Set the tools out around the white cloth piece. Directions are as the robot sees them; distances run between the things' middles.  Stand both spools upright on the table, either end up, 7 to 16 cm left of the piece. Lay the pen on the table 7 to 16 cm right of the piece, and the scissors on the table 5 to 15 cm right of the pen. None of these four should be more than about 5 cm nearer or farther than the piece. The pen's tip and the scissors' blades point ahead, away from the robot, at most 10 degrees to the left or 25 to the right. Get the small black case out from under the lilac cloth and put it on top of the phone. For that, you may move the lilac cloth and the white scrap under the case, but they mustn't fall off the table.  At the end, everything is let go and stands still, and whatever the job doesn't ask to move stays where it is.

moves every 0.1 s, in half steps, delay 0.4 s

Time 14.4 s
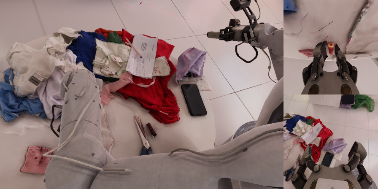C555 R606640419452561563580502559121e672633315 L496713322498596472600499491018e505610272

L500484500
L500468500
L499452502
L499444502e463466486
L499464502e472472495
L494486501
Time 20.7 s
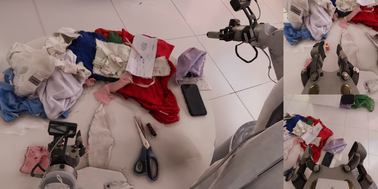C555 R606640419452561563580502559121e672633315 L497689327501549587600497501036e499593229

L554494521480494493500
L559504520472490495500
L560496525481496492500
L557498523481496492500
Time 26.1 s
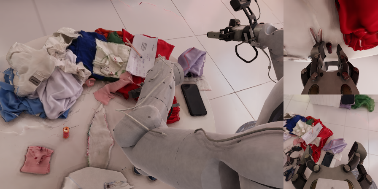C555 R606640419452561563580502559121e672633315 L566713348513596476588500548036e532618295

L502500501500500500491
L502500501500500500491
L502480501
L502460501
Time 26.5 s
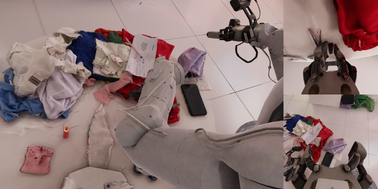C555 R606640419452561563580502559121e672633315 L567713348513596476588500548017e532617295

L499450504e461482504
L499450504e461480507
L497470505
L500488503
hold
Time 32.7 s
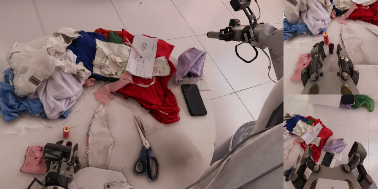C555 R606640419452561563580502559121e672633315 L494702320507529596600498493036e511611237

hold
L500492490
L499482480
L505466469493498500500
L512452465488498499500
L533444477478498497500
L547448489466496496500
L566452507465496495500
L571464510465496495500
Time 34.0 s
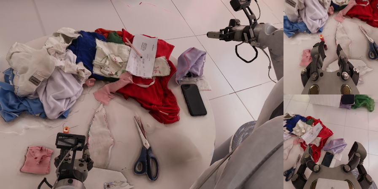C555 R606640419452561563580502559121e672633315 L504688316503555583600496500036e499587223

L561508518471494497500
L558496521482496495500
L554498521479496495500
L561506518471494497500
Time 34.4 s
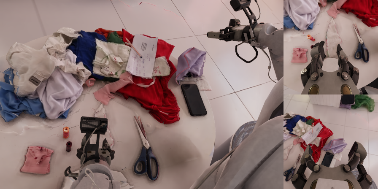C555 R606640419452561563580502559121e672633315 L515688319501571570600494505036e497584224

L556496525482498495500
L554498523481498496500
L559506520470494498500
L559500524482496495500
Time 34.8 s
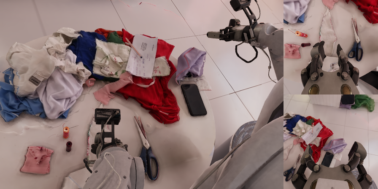C555 R606640419452561563580502559121e672633315 L526689322500583555599493511036e499591227

L555498526482498495500
L559508517470496498500
L553500525481496496500
L553502525481496496500e532548559
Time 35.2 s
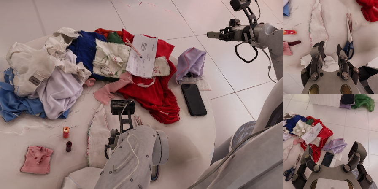C555 R606640419452561563580502559121e672633315 L537689327501591542599492514036e502601234

L558508519470494498500e540552579
L553502522479498495500
L546510522478498497500
L545522512470494498500
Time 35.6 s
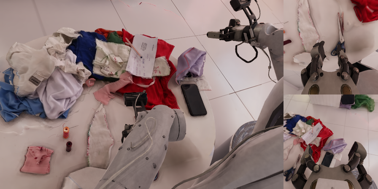C555 R606640419452561563580502559121e672633315 L546691329501597525598495519036e507610246

L537514516480496498500
L516522509484498499500
L508534499480496498500
L508534499480496498500
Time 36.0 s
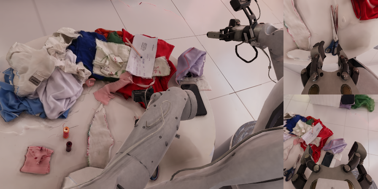C555 R606640419452561563580502559121e672633315 L557693332503600505597496524036e513617259

L507528500486498500500
L506520499491500499500
L503516495491500499500e494492525
L501516496491498499500e492490526
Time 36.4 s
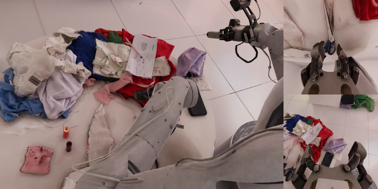C555 R606640419452561563580502559121e672633315 L559698333504600495597497526036e517620268

L496516499492498501500
L500516497493498500500
L502514497493500500500
L501512496494500498500
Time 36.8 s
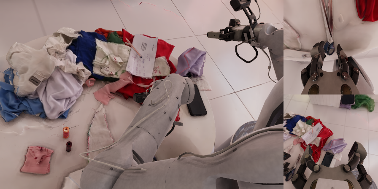C555 R606640419452561563580502559121e672633315 L560702333505599487596498527036e519620273

L502506497e494492513
L500504497e491492509
L497502498
L498502496
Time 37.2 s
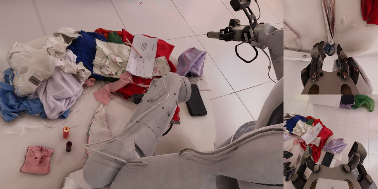C555 R606640419452561563580502559121e672633315 L560704333505598483596499528036e519619276

L499502494
L498502496
hold
hold
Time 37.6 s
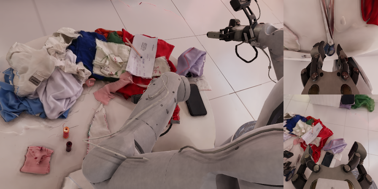C555 R606640419452561563580502559121e672633315 L560705333506598483596499528036e519619278

hold
L500506500
L500510500
L503514500
L504514501
L503512500e498496510
L503510500e495494511
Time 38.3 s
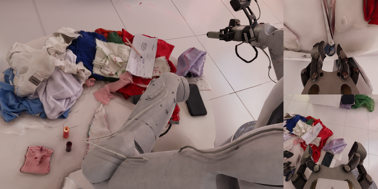C555 R606640419452561563580502559121e672633315 L560706333506598482596499528036e519619278

L497512500
L499512502
L502512501
L504512501
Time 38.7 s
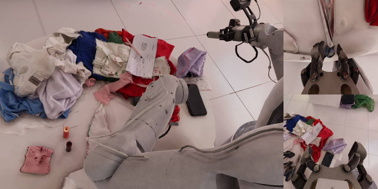C555 R606640419452561563580502559121e672633315 L560708333506598482596499528036e519619278

L503512500
L503512502
L502512501
L502508501
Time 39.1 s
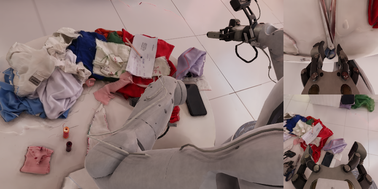C555 R606640419452561563580502559121e672633315 L560711333506598482596500528036e520619279

L503506500
L503506502e497496508
L503506502e499496509
L500500500
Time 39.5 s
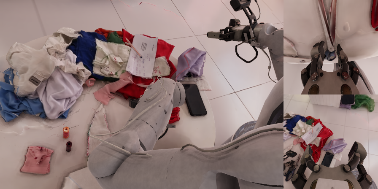C555 R606640419452561563580502559121e672633315 L560713333506598482596500528036e521619280

L500500500
hold
hold
L500500500500500500494
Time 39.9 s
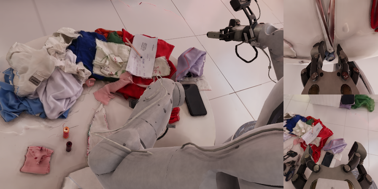C555 R606640419452561563580502559121e672633315 L561713333506598482596499528036e521619280

L500498500500500500494
L500498500500500500472
L500498500500500500475
L500500500500500500485
L500500500500500500487
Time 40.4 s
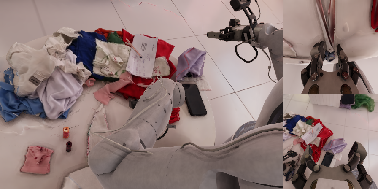C555 R606640419452561563580502559121e672633315 L561713333506598482596499528034e521619281

L500500500500500500487
L500500500500500500487
L500488500
L500478500
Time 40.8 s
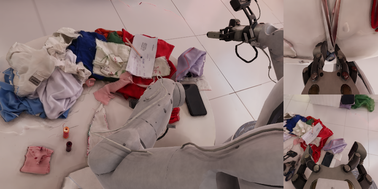C555 R606640419452561563580502559121e672633315 L561713333506598482596499528022e520619280

L500472503
L500472503
L500482503
L499494502
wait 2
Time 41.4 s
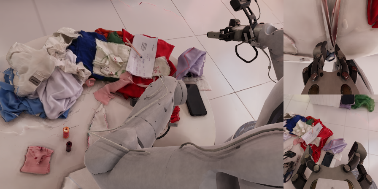C555 R606640419452561563580502559121e672633315 L561709333506598482596499528022e519618280

hold
hold
L497500515500498500490
L493498527500494500490
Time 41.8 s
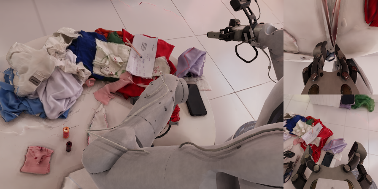C555 R606640419452561563580502559121e672633315 L561708333506598482596499528022e518617281

L491500540500492500490
L491504540500492500490
L491506533501492498490
L493504527501494498490
L496502517
L498504513500496500490
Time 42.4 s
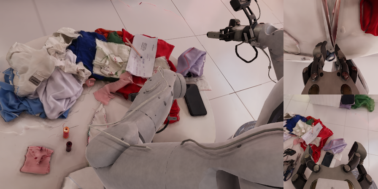C555 R606640419452561563580502559121e672633315 L559709339506598482595500532022e520617284

L499510509e501496513
L500512510e502496514
L497512508502498501490
L498508506
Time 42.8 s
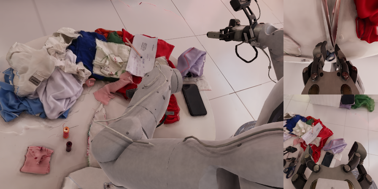C555 R606640419452561563580502559121e672633315 L558710343507598483594499535022e521617286

L502508501
L503508502
L503506500
hold
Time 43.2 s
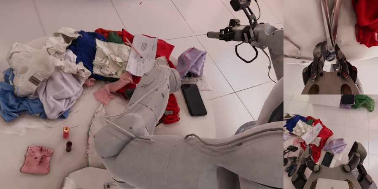C555 R606640419452561563580502559121e672633315 L557712344507598484593499536022e522617288

hold
hold
hold
hold
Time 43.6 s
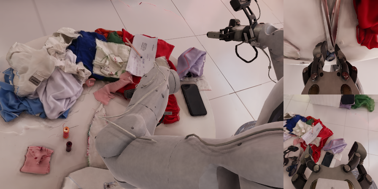C555 R606640419452561563580502559121e672633316 L557713344507598484593499536022e523617288

hold
R496502499495500494500 L502500501500500500521
R492504501489500488500 L502500501500500500521
R482500505485500480495 L500476500500500500517
R478502507480500473495 L497452500500500500505
R475496507483500476493 L487436498
R479494510487500481500 L477432494503500502500
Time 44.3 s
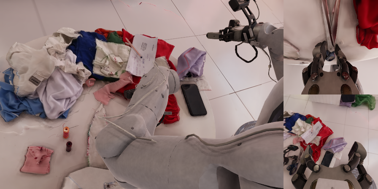C555 R605641419455566560581502559121e670633320 L558713344507598484593499536037e522617288

R481498506487500481500e618418670 L472430490504498505500
R498498510494498484500 L483456496
R521502519497498476500e587400630 L472466488505498503500
R500506507489500478500e553384630 L455464473508492506500e445470464
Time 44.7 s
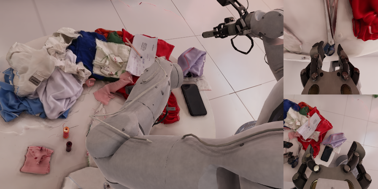C555 R602642419466579551581497559115e667631333 L557703343508598483593499537040e517615287

R505500518492500473500 L443458470511490505500e438464452
R505494518497500483500 L462472481507496505500
R500494514495500487494 L461478480507494505500
R492502504487500484494e480416564 L450474474508492506500
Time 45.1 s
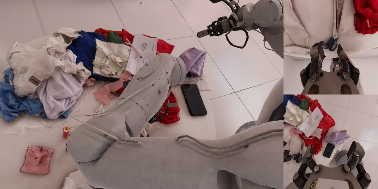C555 R598644417475588541580495560114e681615359 L550693340506599488591500541040e508610282

R492498511488500479495e467406568 L438470466510488507500
R497492518496500485500 L461480475508492503500
R492494514495500487500 L462480474506492502500
R489502502487500484500 L450474470507492505500
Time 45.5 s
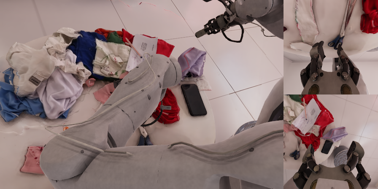C555 R597645418486593533579491561109e681600374 L540687336503600493589501545040e501606272

R484500506487502481500e445428537 L437470468510490507500
R489496509493502485500e457442526 L460480477507494505500
R490494510495500487494 L460482474507492505500
R489500505490500483494 L451478468509490504500
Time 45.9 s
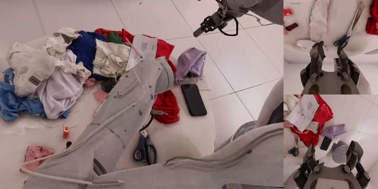C555 R596645419496597526577486562107e675587382 L531682331500600499586501551040e498604260

R485502504487500481500 L437474461510490507500
R488498506492498487500 L459484471505494503500
R488498506492500487500 L461488468505492506500
R490502500487500484500e433454502 L452488461510490510500
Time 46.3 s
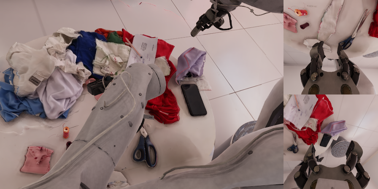C555 R594646419508598518576483562102e666578387 L521677326497600505583500556040e495599250

R485502504488500479500 L441486451512490511500
R490496510496500485500 L460492462507494507500e511474446
R488500504493500485493 L463498459506492509500e515476447
R489504502487500484493 L456500455512490511500
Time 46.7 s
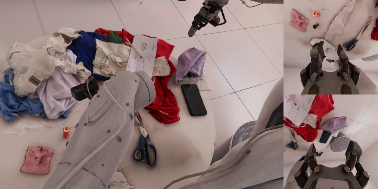C555 R592647419518598508574481564102e655571388 L511674320491599512579500561040e494592239

R485502507488500479495 L448500442512488514500
R490498508495500487500 L465502456506492509500
R486498510499498487495 L469504454506492509500
R483504503492500487495 L457502453512490514500
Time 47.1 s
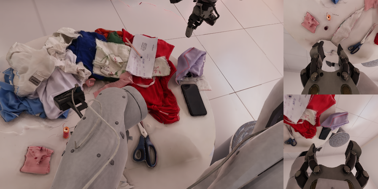C555 R590648419529596500572479566096e641565386 L502672313483597519576500566040e495585228

R487508505496500485500 L452508437510490514500e548480436
R489498516505498489500 L474508457504494508500e538498456
R493496517506496492500 L487504474500494503500
R479508510507498500489 L473500472507494507500
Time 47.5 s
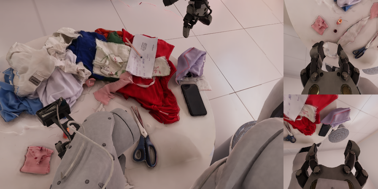C555 R588650418537593490571479568091e625563380 L493672305473593526571501571040e498577218

R467520509514498505489 L455502456512490514500
R456530501513498509493 L447508436511486515500
R470518498508498506500 L463506455506490509500
R462526498514498512488 L470506462505492506500
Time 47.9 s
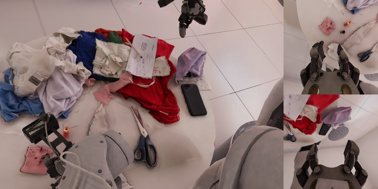C555 R585650420540592493569475567087e614565372 L487672299468590530568501573040e505575210

R448538500521498519488 L470502469509494509500e546506473
R456532493514498515491 L472504466504494508500e540506477
R456534493514498515486 L487502481
R446544497521496519488 L495500497
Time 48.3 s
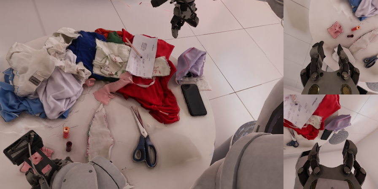C555 R577655422533594503571473565077e611567370 L479673291459585534563500577040e514574203

R455540488516496516492
R455538488516498516486
R447542495519498518487
R456542489514498515492
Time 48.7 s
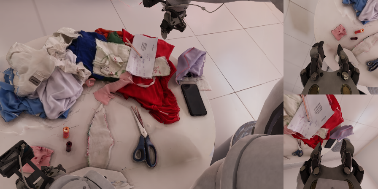C555 R567663422520596518573473562058e611565369 L476674286455583534561500579040e518575200

R456546489516498516487
R451548493521498519488e503548495
R459546486514498515492e505548496
R474550484510500514486
